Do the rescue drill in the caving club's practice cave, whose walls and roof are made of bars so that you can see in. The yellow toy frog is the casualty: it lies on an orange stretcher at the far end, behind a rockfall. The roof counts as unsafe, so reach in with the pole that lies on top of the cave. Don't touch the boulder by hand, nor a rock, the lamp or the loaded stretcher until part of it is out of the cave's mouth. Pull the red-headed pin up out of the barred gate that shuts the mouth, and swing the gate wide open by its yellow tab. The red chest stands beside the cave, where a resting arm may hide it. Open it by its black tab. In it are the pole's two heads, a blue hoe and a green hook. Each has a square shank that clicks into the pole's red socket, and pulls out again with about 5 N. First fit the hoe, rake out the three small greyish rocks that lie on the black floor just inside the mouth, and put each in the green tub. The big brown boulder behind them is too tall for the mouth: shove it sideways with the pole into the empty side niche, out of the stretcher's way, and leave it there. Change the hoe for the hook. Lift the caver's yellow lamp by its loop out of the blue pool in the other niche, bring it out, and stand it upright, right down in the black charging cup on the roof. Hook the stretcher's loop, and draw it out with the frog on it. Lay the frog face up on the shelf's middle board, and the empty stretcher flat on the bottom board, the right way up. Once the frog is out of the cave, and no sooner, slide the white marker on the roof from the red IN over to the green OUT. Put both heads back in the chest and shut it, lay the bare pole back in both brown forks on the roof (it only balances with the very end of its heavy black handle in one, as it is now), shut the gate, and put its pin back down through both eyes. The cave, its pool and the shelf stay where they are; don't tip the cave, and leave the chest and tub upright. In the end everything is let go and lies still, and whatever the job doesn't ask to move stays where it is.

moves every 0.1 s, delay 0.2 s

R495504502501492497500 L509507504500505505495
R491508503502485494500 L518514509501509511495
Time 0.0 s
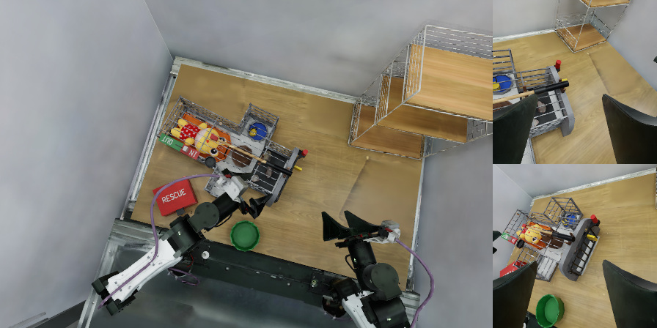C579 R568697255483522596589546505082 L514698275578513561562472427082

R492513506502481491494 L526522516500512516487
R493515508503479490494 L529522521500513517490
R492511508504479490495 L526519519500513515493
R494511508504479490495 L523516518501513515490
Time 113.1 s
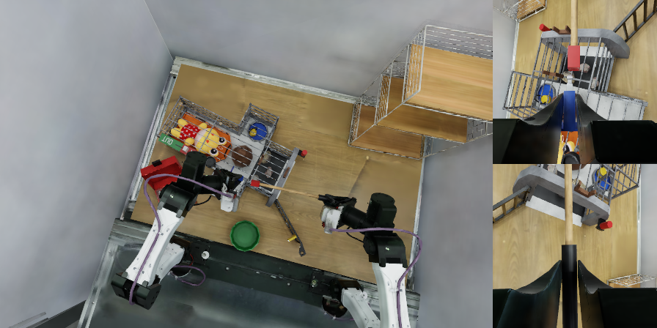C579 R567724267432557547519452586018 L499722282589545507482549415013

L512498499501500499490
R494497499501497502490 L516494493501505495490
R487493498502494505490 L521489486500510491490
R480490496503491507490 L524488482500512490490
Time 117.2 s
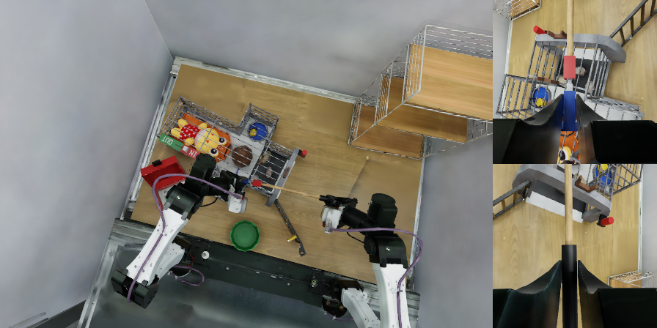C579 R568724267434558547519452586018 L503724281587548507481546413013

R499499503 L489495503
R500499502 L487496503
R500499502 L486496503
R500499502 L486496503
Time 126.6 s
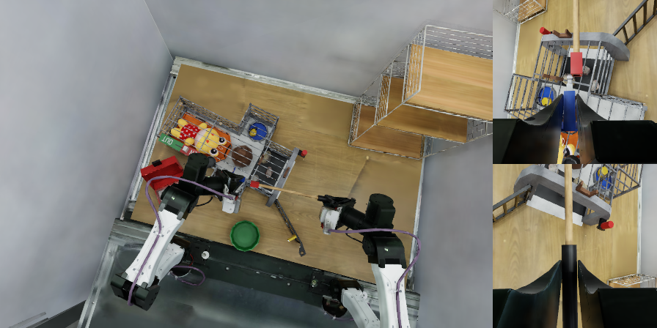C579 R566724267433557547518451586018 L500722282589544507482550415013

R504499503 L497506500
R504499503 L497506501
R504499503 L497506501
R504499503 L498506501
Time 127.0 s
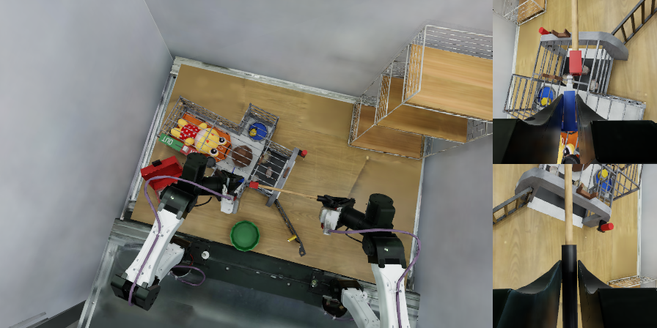C579 R566724267432557546518451586018 L499722281589544506481550416013

R504499503 L498506501
R505500503 L497506501
R505499503 L497506501
R504500503 L498506501
R504500502 L497506501
R504500502 L497506501
R504500502 L497506501
R504500502 L497506501
R504500502 L497506501
R504500502 L498506501
R504500502 L498505500
R504500502 L499505500
R503500502 L499505500
R502500501 L499505500
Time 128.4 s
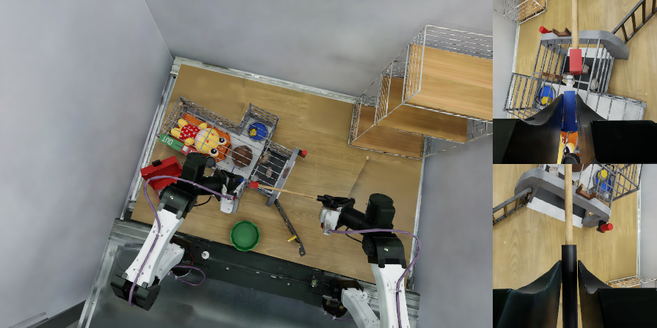C579 R566724267432557546518451585018 L499722282589544507482550415013

R502500501 L499505500
R503500501 L500505500
R503500501 L500505500
R502500501 L500505500
R502500501 L500505500
R502500501 L500505500
R503500501 L500504500
R503500501 L499504500
R502500501 L499503499
R502500501 L499502499
R502500501 L499502499
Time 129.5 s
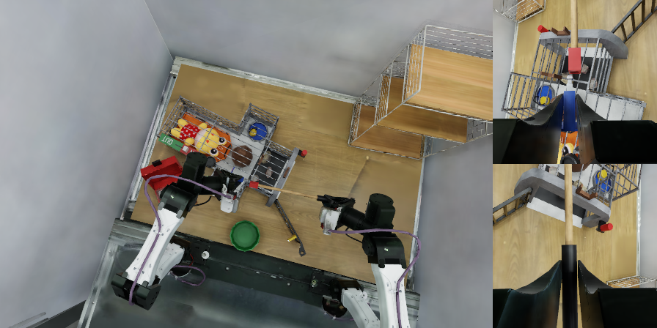C579 R566723267432557547518451585018 L499723282589545506481549415013

R502500501
R503500501
R502500501
R502500501
R502500501
R502500501
R502500501
R502500501
R502500501
R502500501
R502500501
R502500501
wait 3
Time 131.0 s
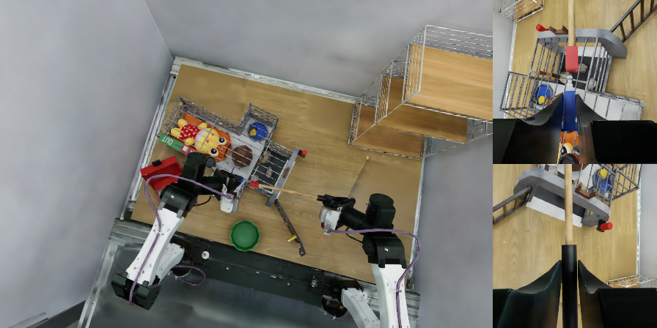C579 R566724267432557547518451585018 L498724282589545506481549415013

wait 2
L501499500
hold
L502500499501499500490
L504500498
L506500499
L508498502502498500490
L510497502502498500490
L511498502502498500490
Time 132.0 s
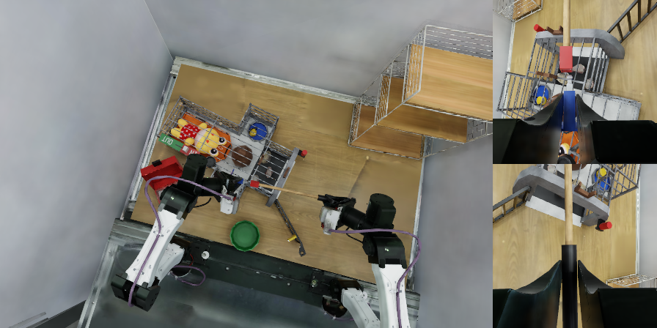C579 R566723267433557547518451585018 L499724280589545506481548414013

R493497499500497503490 L515492496502503496490
R486494497501494506490 L521487489501508493490
R479490496502491508490 L523486486500510492490
R473487494502488510490 L526485482500511492490
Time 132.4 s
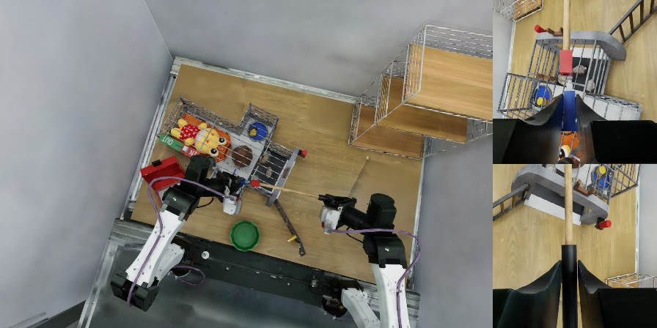C579 R567723267433557548518450585018 L500725281589545507482549415013

R469485493503486512490 L529483479500513490490
R464483491503484514490 L533481476500516489490
R461480490504483515490 L535478473500518487490
R457478489504482516490 L537476471500519486490
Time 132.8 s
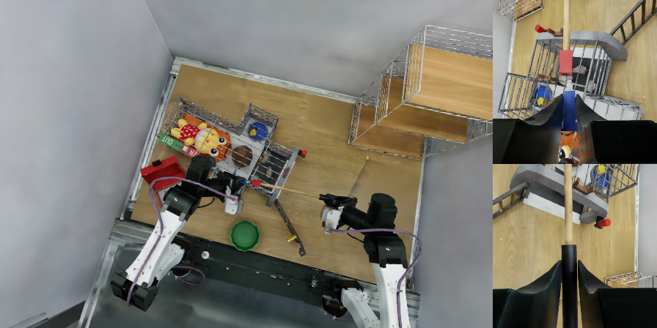C579 R567723268434558548518450585018 L501725281589546508482549414013

R456477488504481517490 L538475469500520486490
R454477488504480518490 L539474468500521485490
R454476488504480518490 L539473468500522484490
R454476488505480518490 L538473468500522484490
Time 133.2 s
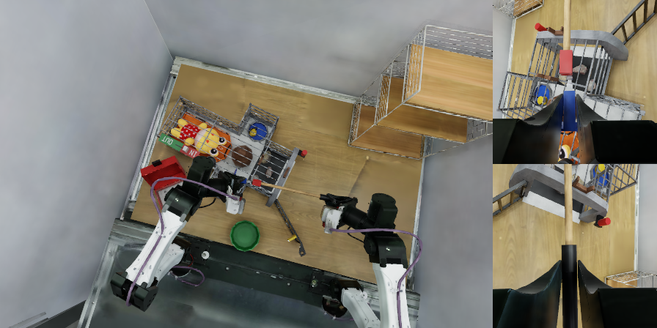C579 R568724268434558548518450585018 L501725281588547509483549414013

R461480490504483515490 L534477473500519486490
R469485493503487512490 L529481478500515489490
R476489494502490509490 L524485484500512491490
R482492496501493507490 L520488487500509493490
R486495497500495506490 L516491490500508494490
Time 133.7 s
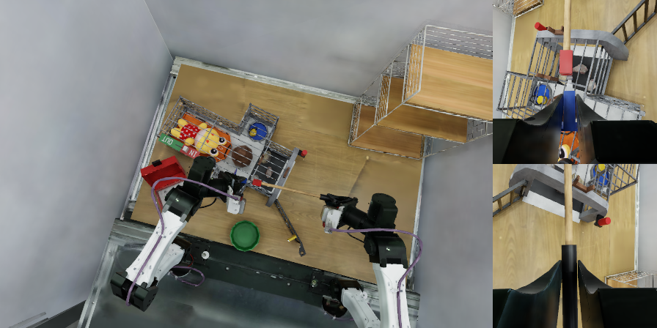C579 R568724268434558548518450585018 L501725281588547510483548414013

R486495497500495506490 L517491490500508494490
R489497497500496504490 L514493493500506495490
R492498498500498503490 L512494494500505496490
R495499498499499502490 L511495496500504497490
R497501499 L509496497500503498490
R499502499499501501490 L507498499500502499490
R497500498499500501490 L509496497500503498490
R493499498499498502490 L511495495500504497490
R494499498499498502490 L511495495500504497490
R494499498 L511495496500504497490
R494499498 L511495495500504497490
R494499498 L511495495500504497490
R494499498 L511495496500504497490
R494499498 L511495495500504497490
R495499498 L511495496500504497490
R495499498 L511495495500504497490
R495499498 L511495495500504497490
R495499498 L511495496500504497490
R495499498 L511495496500504497490
R495499498 L511495495500504497490
R495499498 L511495495500504497490
R495499499 L511495495500504497490
R495499499 L508488492500505496490
R496499499 L505483489499506496490
R496499499 L505481488499507496490
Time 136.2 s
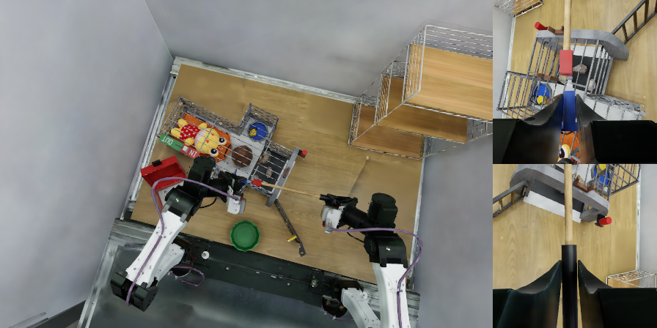C579 R568724268434558548519451585018 L501725281588547510483548414013

R497498500 L502482491500506496490
R498498500 L501484495502505495490
R500498501 L500486498503504495490
R501498501 L501486499503503496490
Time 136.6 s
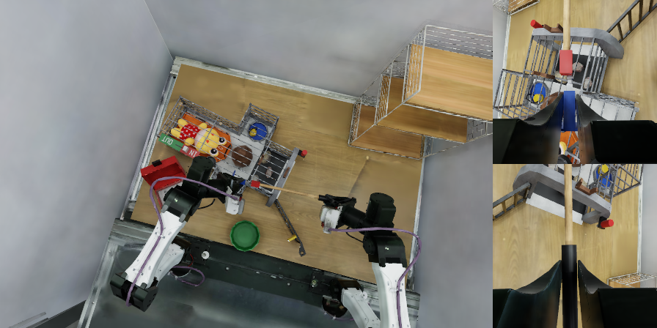C579 R567724267434558547518452586018 L500725280587549508483546413013

R502498501 L500487499503503496490
R503499502 L498489501503503497490
R503499502 L497489501503502497490
R504499502 L496490502503502498490
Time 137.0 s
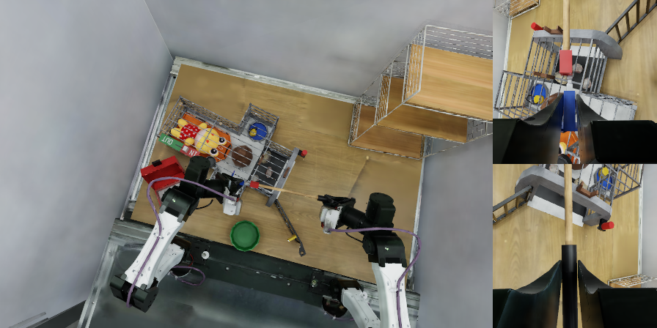C579 R566724267432558546518452586018 L499724279588547507482546413013

R505500503 L497490502502502498490
R506500503 L498490501502502498490
R506500503 L501489502502501498490
R507500503 L503489502503501498490
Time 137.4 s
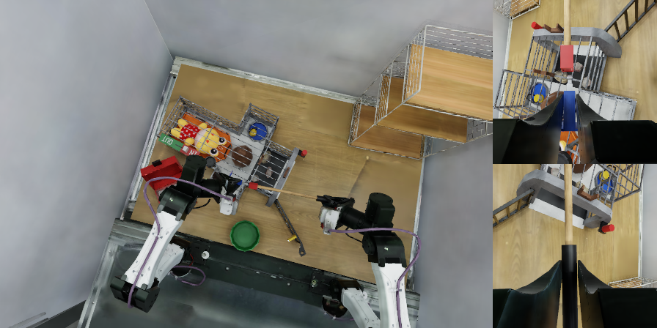C579 R565723267431557545517452586018 L497724279588546506482546413013

R507500503502502499490 L504489502503501499490
R507500503502502499490 L504489502503501499490
R507500503502502499490 L504488502503501499490
R507501503501503499490 L503489503503501499490
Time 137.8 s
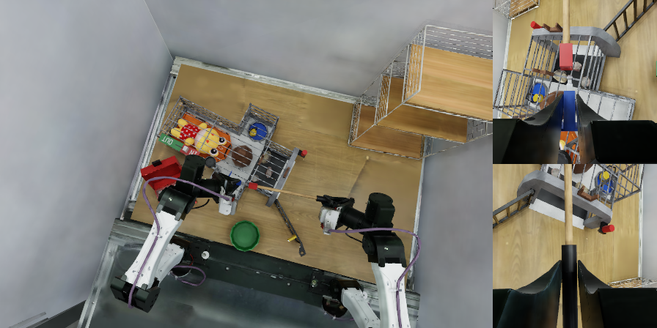C579 R565723267431557545517452586018 L497725279589546506482546413013

R507501503501503498490 L503489503503501499490
R508501503501503498490 L503488503503501499490
R508501503501502498490 L504488503503501498490
R508501503502502498490 L504488503503501498490
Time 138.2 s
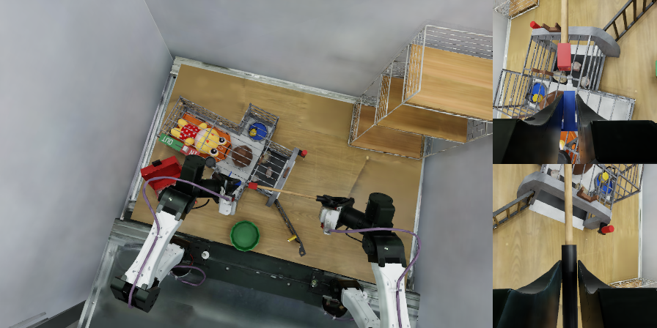C579 R565723267431556545517452586018 L497725279588546506481546413013

R508501503502502498490 L504489503503501498490
R508501503501502498490 L504489503503501498490
R508501503501502498490 L504489503503501498490
R508502503501502498490 L504489503503501498490
R508502502501502498490 L504489503504501498490
R508502502501502498490 L504489503504501498490
R508502502501502498490 L504489503504501499490
R508502502501502498490 L504489504504501499490
R508502502501502498490 L503489504503501499490
R507502502501502498490 L503490504503500499490
R506502501 L503492503
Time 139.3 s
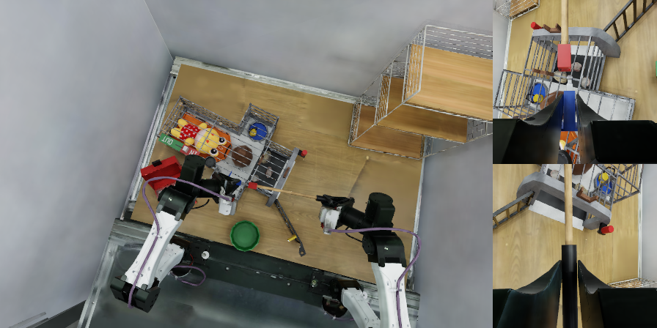C579 R565723267431556545517452586018 L497724279589546506481546413013

R506502501 L503493502
R506502501 L502493503
R506502501 L502493503
R505502501 L502494503
R505502501 L503493502
R503502501 L503493502
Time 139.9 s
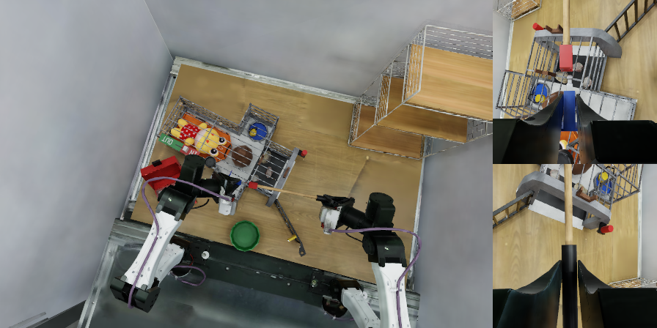C579 R565723267431556545518452586018 L497723279589546506481547414013

R503502500 L503493503
R503502500 L502493503
R503502500 L502493503
R503502500 L502493503
R503502500 L503493503
R503502500 L503493502
R503502500 L502494503
R502502500 L502495502
R501502500 L502495502
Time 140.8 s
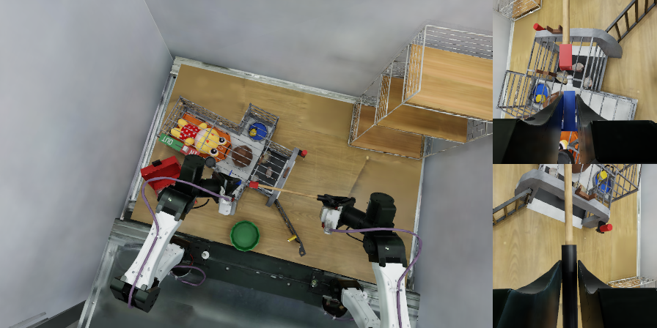C579 R566723267431556546518452586018 L497723280589546506482547414013

L502495502
L502495502
L502495502
L502495502
L502496502
L502498501
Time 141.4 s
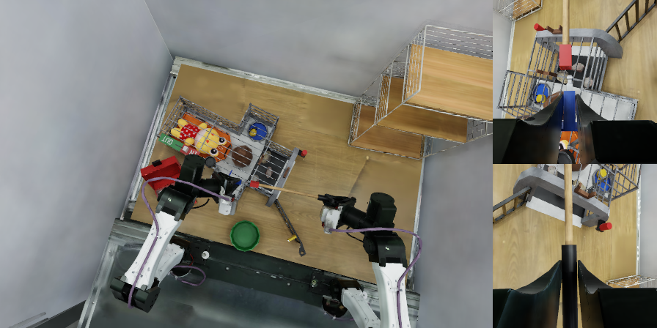C579 R566723267432557546518451586018 L497723280589546506482548414013

hold
hold
L500500502
L500500502
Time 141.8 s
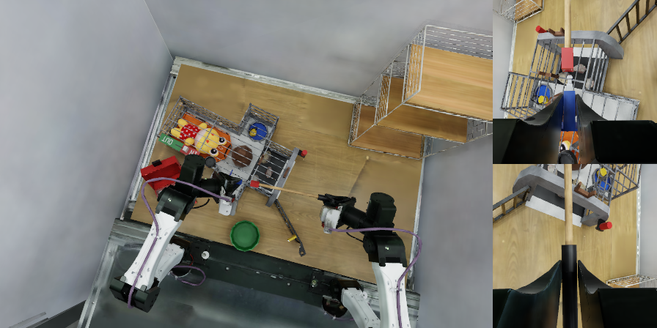C579 R566723268432557547518451585018 L497722280589545506481549415013

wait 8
L501500500
L503500499
L503500499
hold
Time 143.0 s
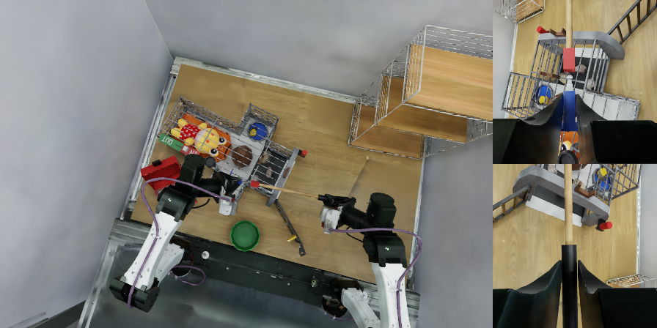C579 R566723267432557547518451585018 L498721280589545506482549415013

hold
L499501501
hold
hold
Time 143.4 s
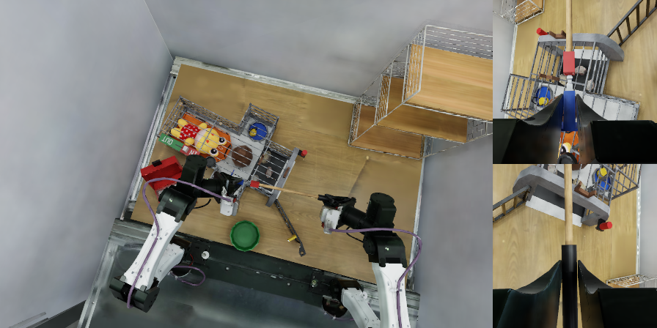C579 R566723267432557547518451585018 L499721279589545506481549415013

hold
hold
L501501501499500499490
L503501502
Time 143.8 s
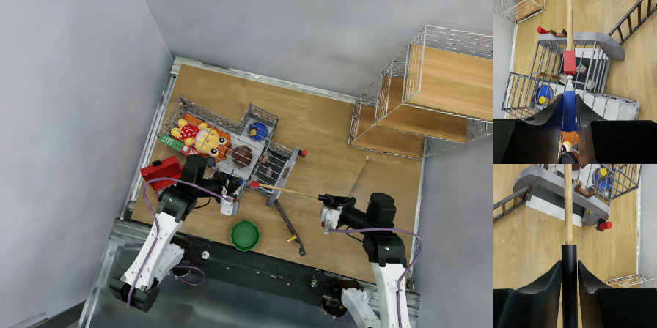C579 R566723267432557547518451585018 L498721280589545507482549415013

L505502502498499499490
L507504502498499500490
L509505500
L510507499
R493496498501497503490 L515501491498505496490
